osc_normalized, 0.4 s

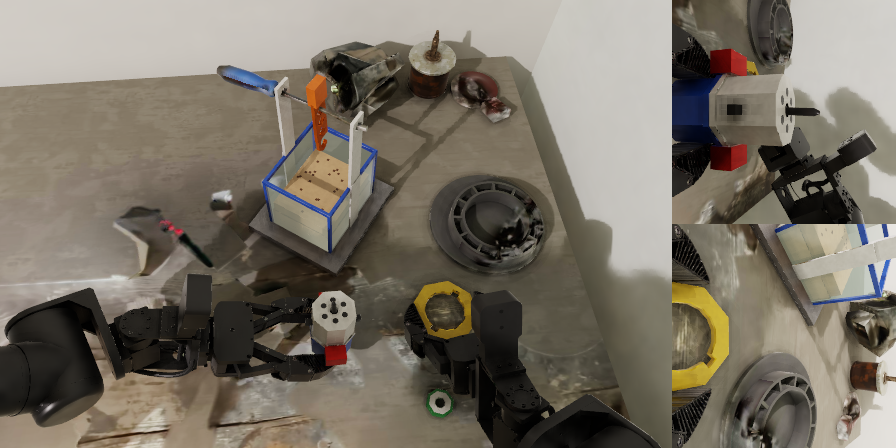R 471 -53 27, 78 28 -56, 34 -94 0, 90. L 378 101 78, 24 -94 -26, -96 -27 8, 52. Camera 150 59 777, 50 8 -86, 15 -99 0

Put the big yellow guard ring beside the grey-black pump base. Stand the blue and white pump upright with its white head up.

[-0.003, 0.007, -0.083, -0.003, 0.000, -0.002, 0.08, 0.018, 0.020, -0.167, -0.043, -0.103, -0.104, 0.79]
